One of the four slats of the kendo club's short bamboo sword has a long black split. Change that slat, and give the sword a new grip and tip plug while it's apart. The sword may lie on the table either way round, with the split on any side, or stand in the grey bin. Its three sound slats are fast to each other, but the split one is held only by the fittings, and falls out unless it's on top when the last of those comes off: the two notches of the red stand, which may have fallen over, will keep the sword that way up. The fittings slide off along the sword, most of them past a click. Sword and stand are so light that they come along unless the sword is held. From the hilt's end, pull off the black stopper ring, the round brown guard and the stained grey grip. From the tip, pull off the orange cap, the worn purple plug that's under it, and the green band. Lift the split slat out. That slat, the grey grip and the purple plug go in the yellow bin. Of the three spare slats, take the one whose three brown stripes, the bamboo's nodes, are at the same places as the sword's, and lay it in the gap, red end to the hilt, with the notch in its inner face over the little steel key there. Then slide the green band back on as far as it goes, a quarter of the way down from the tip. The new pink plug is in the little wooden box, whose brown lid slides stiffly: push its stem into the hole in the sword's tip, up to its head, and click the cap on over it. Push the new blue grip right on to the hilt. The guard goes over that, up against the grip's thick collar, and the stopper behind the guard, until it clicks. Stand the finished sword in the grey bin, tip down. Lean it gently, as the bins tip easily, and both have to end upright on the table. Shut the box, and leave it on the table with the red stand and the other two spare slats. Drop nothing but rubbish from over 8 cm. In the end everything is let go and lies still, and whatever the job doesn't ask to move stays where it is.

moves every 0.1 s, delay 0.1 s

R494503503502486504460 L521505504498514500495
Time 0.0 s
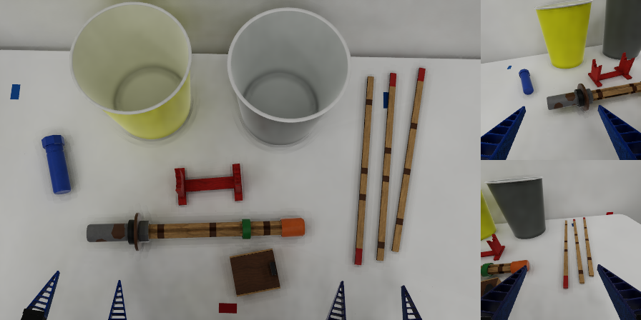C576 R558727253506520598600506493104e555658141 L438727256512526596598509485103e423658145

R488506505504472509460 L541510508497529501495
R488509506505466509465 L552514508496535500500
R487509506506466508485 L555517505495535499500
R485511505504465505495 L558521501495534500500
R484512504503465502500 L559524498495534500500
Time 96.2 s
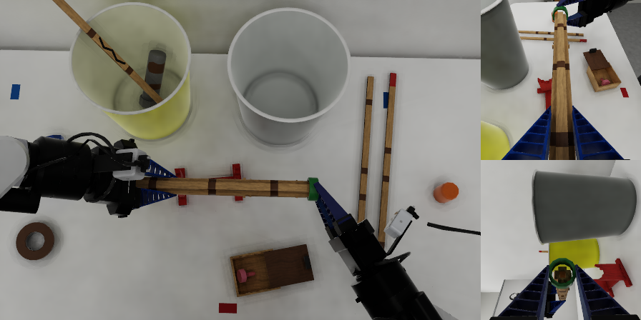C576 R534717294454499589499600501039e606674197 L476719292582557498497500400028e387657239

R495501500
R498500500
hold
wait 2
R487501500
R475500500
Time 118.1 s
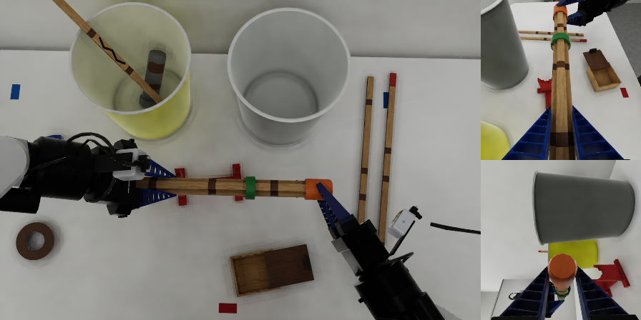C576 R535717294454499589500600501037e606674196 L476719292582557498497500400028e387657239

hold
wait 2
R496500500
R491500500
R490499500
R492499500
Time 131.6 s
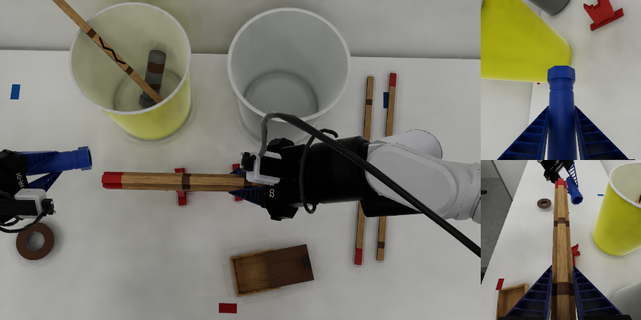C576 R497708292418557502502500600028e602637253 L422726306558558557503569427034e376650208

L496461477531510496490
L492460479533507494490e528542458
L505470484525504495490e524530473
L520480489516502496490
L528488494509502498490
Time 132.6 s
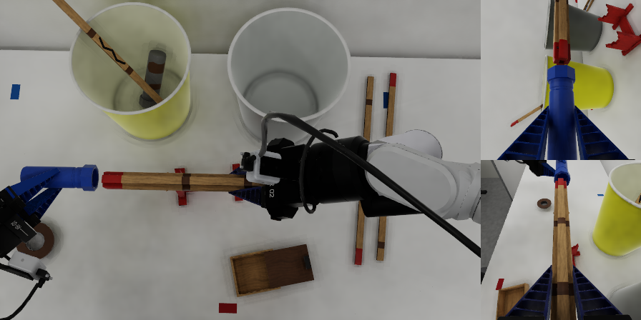C576 R497708292418557502502500600028e602637253 L431707295572517567500597475034e389670185

L503500499
L505500498
L507499497
L507499498
L507500499
L507500499
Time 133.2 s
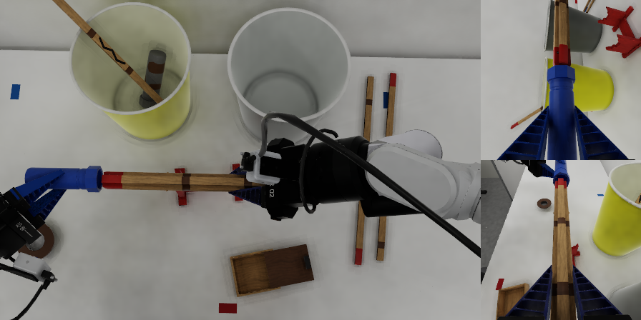C576 R497708292418557502502500600028e602637253 L433706295572517567500597475034e389670184

L506500499
L506500499
L506500499
L506500499
L504500500
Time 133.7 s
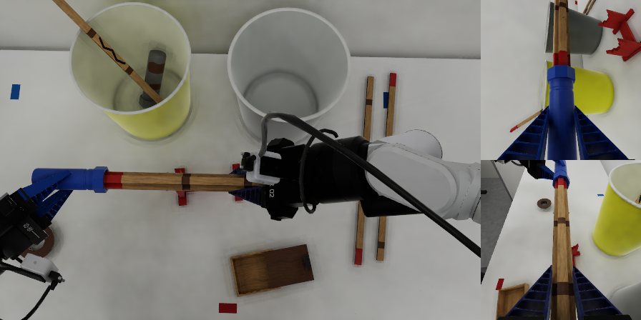C576 R497708292418557502502500600028e602637253 L436707294572517567500597475034e389670183

hold
hold
hold
L513499500
L526499500
L533499499
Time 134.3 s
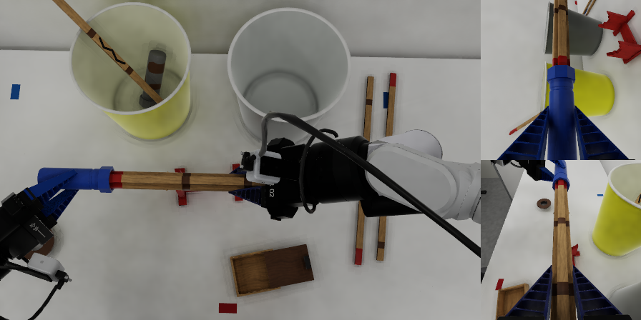C576 R497708292418557502502500600028e602637253 L439707294572518567500597474034e390670183

L533499498
L531499499
L528499499
L521499499
L517499499
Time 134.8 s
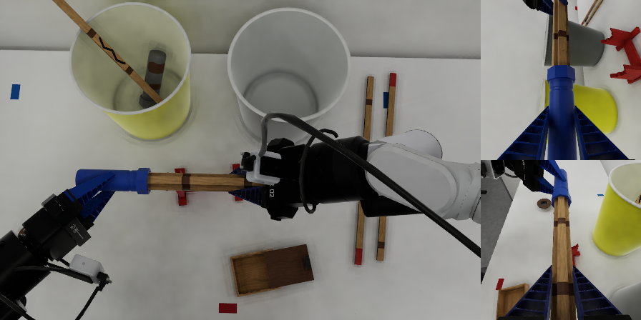C576 R497708292418557502502500600028e602637253 L454707294572518567500597474034e391672183

L515499500
L513499500
L510499500
L507499500
L507499500
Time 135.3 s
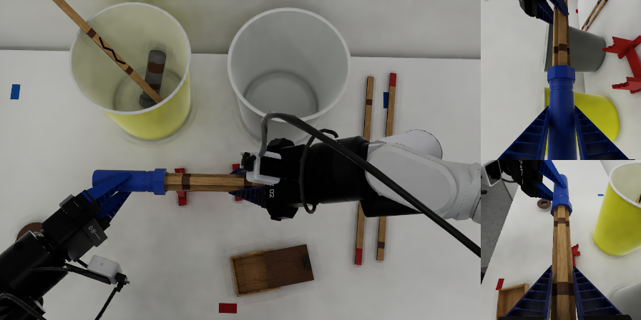C576 R497708292418557502502500600028e602637253 L460707294572517567500597474034e391673184

L507499500
L508499499
L507499499
L505499500e496497504
L503499500e496497504
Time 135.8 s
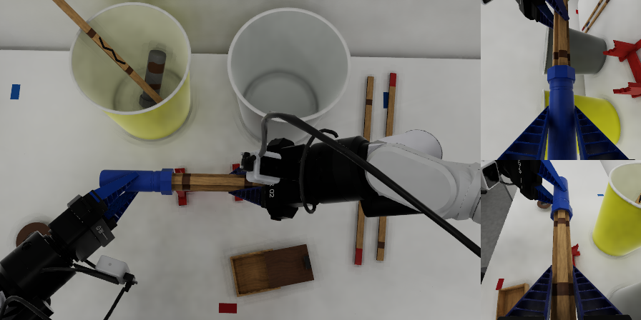C576 R497708292418557502502500600028e602637253 L462707294572518567500597474034e391673185

L503499499
L503499499
L503499499
L502499499
L502499499
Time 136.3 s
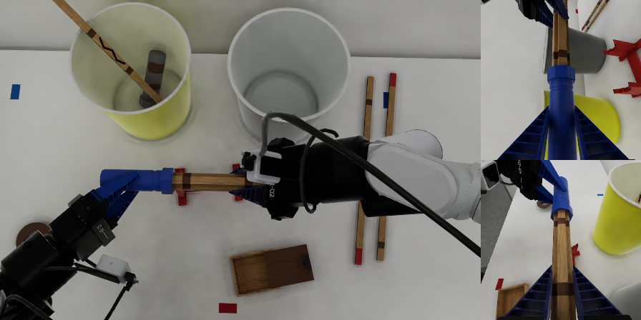C576 R497708292418557502502500600028e602637253 L463707294572518567500597474034e390673186

L502499499
L502499499
L502499499
L502499499
L502499499
L502499499
L502499499
L502499499500501500518
L502499499500501500518
L500500500500500500513
L498501501
L498501501
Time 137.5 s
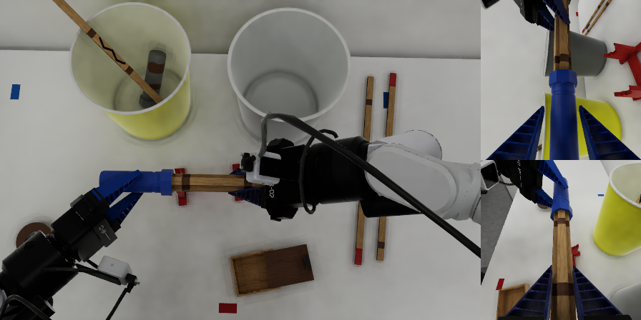C576 R497708292418557502502500600028e602637253 L464706293573517566500597475050e390672186

hold
hold
L486498488
L474494476
L460502475490495499540
L451511480482490497540
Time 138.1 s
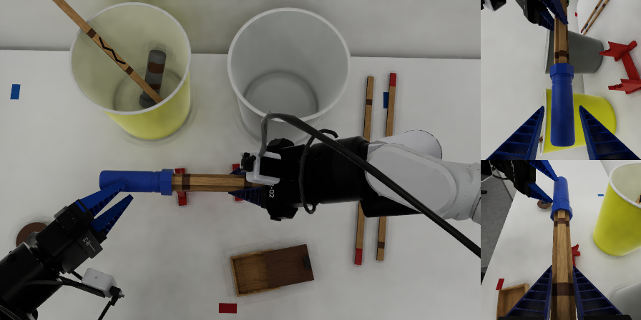C576 R497708292418557502502500600028e602637253 L456706288572519567501596472057e390668180

L446518483476487495531
L444521484473485494512
L445524485472484494500
L447527485472483493500
L452530485474482491500
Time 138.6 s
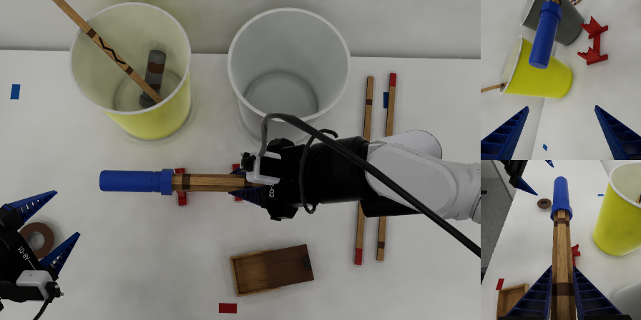C576 R497708292418557502502500600028e602637253 L429715280558544569523572435094e381646177

L456532484476481489500
L461536484477480487500
L466538484478479487500
L471539485480478486500
L475539486481477486500
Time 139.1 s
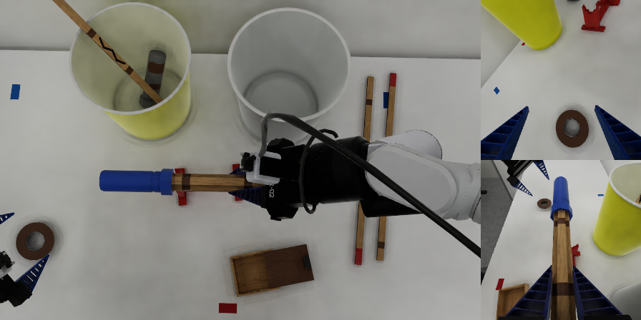C576 R497708292418557502502500600028e602637253 L409733273545561565561532427094e377638184

L476540486481477486500
L477540486482477485500
L485524492489487492500
L495508497497497498500
hold
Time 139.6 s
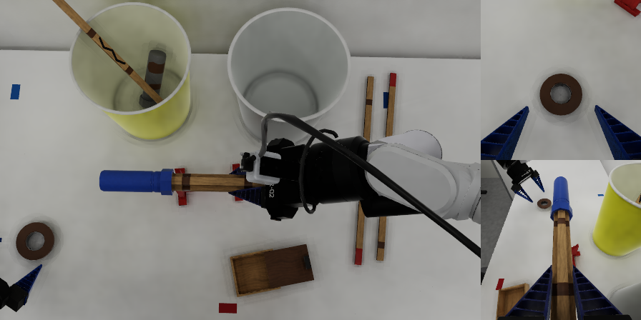C576 R497708292418557502502500600028e602637253 L399749267538570560585499447094e376642190

hold
hold
hold
L506510509
L510521518
L511520519
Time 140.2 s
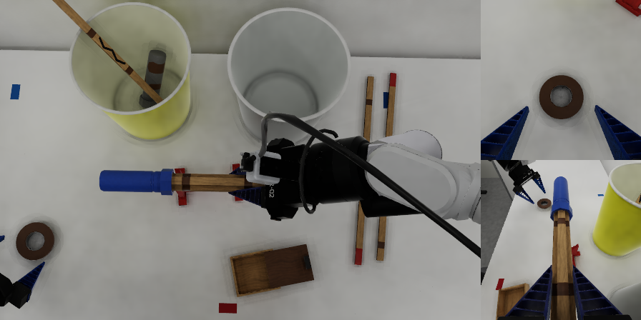C576 R497708292418557502502500600028e602637253 L400751270538570560585499448094e376644191

L508516515501500501500
L504508508501500501466
L501503502500500500466
L499501500500500500478
L499500500500500500488
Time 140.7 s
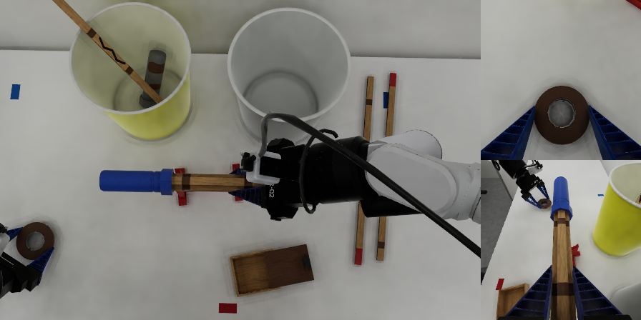C576 R497708292418557502502500600028e602637253 L403757275538569561585500448073e377650195

L499500499500500500488
L499500500500500500488
L500489500
L502478501499499499490
L519468512499494485490
L534463521499489472490
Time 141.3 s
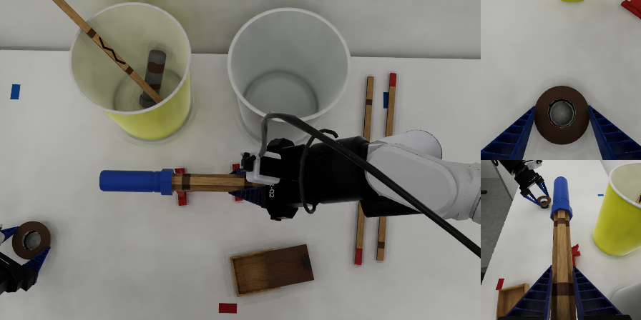C576 R497708292418557502502500600028e602637253 L404751275539569561586495450073e376647195

L539461526499488468490
L539461527499488468490
L537462525498488467490
L535464522496489466490
L528465519495492467490
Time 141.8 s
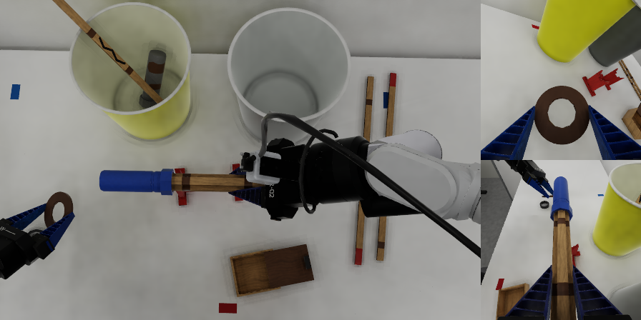C576 R497708292418557502502500600028e602637253 L423732287557544570578444472073e376648197

L523465516494494467490
L514468512492496467490
L510469509491498466490
L505470508491500467490
L504470507491501467490
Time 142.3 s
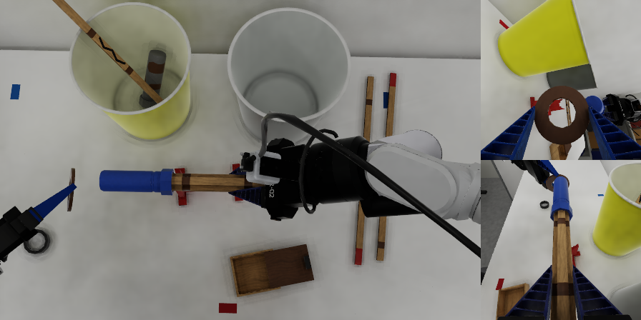C576 R497708292418557502502500600028e602637253 L432714293569515570531405490073e376653203

L515478505493500475490
L529486503495500484490
L532492501497501491490
L525495500500501497490
L513498500
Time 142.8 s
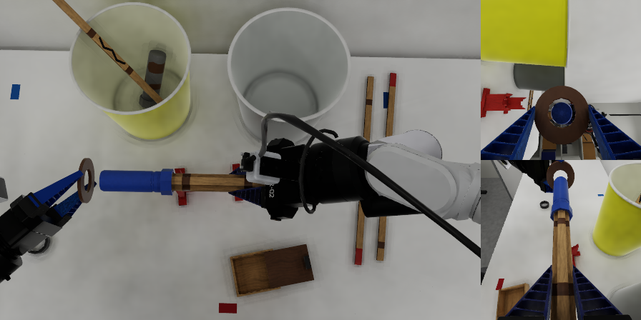C576 R497708292418557502502500600028e602637253 L442707295572500569500400500073e378658205

L505498500
hold
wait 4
L503499500
L505500501500499499490
L506500501
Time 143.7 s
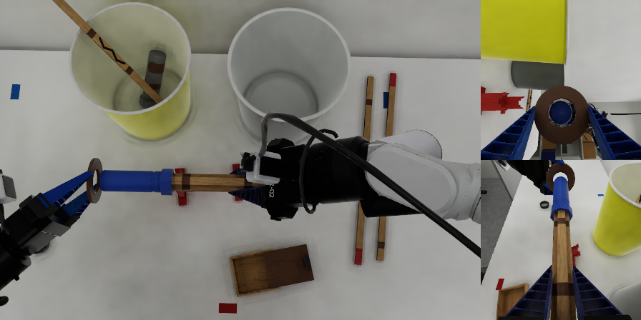C576 R497708292418557502502500600028e602637253 L445706295572499569499400500073e379659205

L506501500
L505500500
L505500500
L506500500
L505500500
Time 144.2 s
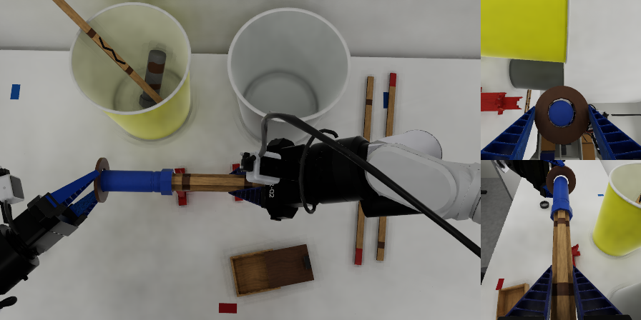C576 R497708292418557502502500600028e602637253 L448706295572499570499400500073e379660204

L503499500
hold
hold
hold
hold
L511500500
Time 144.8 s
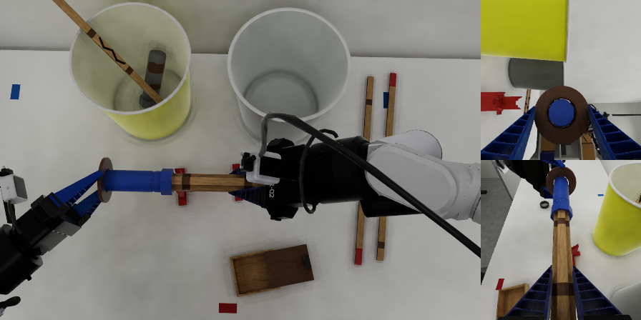C576 R497708292418557502502500600028e602637253 L449706295572499570498400500073e380661204

L522500499
L529499499
L528499499
L527499499
L523499499
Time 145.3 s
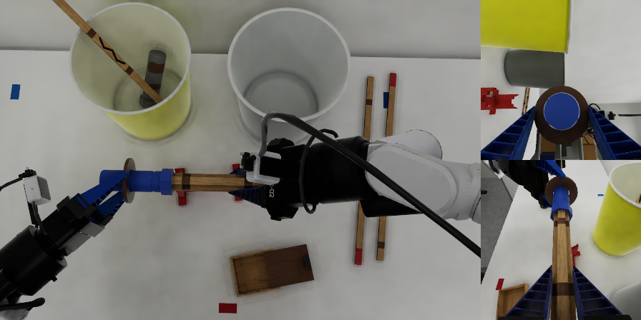C576 R497708292418557502502500600028e602637253 L460706295571499570499400500073e382665203

L519499499
L515500500
L513500500
L511500499
L509499499
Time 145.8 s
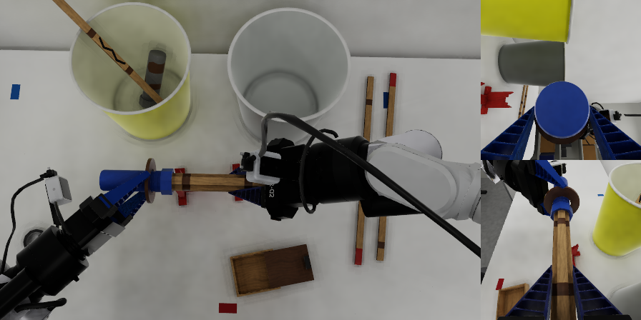C576 R497708292418557502502500600028e602637253 L468706295571499570498400500073e384669203

L506500499
L505500499
L506500499
L508500500
L508500500
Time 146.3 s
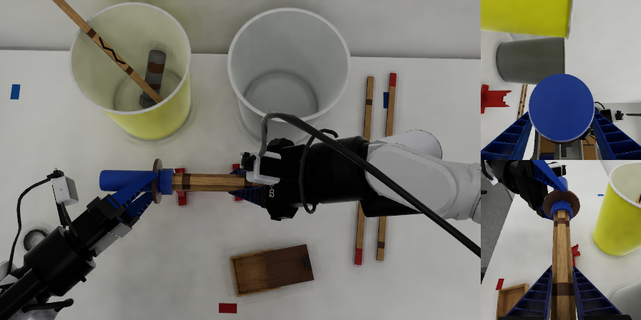C576 R497708292418557502502500600028e602637253 L470706295571499570498400500073e385670202

L505499499
L503499499
L502499499
L502499499
L502499499
L502499499
L502499499
L502499499
L502499499
L502499499
L502499499
L502499499
L502499499
L502499499500501500518
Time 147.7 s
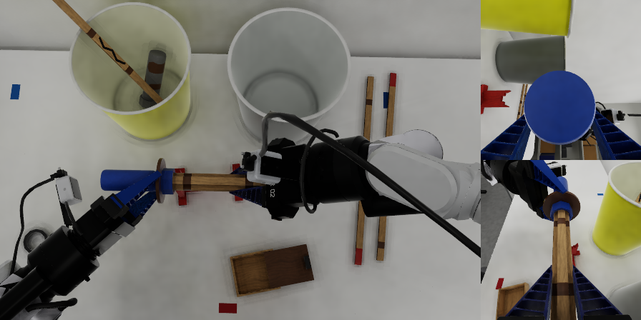C576 R498708292418557502502500600028e602637253 L471707295571499570499400500073e386671203

L502499499500501500518
L501500499500501500513
L498502500
L498502500
hold
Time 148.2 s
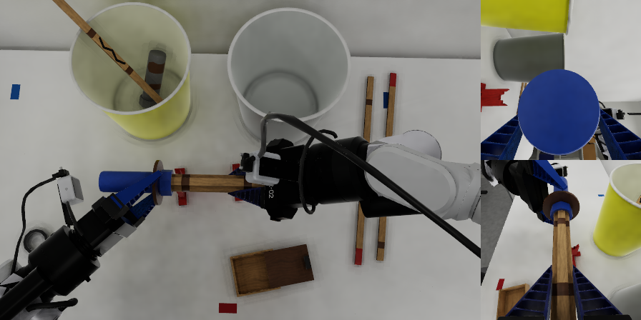C576 R497708292418557501502500600028e601637253 L472706294572499569498400500089e385670203

hold
L487501487
L474501474
L463513474505501511480
L459522479512503521480
L456530485515503527488
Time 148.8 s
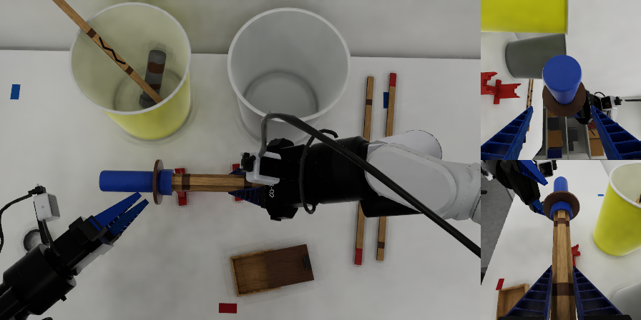C576 R497708292418557502502500600028e601637253 L461709286574502568508401494077e381664198

L456533487516504530500
L455533487516505531500
L453532487515506531500
L452532487513508531500
L450532487512509531500
